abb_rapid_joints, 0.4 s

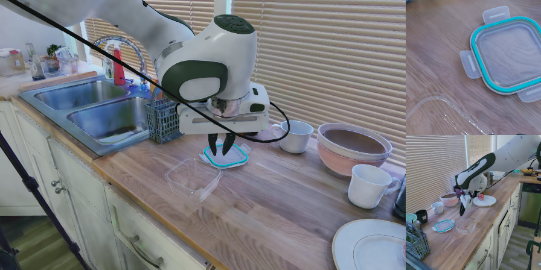R joints -10 7 -4 -120 25 137 -29, 606 -98 112, 26 24 -93, 70 -71 1, 18. Camera 134 -432 465, 68 56 -47, 64 -77 1
MoveAbsJ [-10.2,6.5,-3.7,-119.9,25.4,136.6,-29.2], vmax, fine, tool0;
g_MoveTo 18.2;

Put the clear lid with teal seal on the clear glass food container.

MoveAbsJ [-14.8,18.6,-3.2,-106.5,33.0,129.6,-47.3], vmax, fine, tool0;
g_MoveTo 17.9;
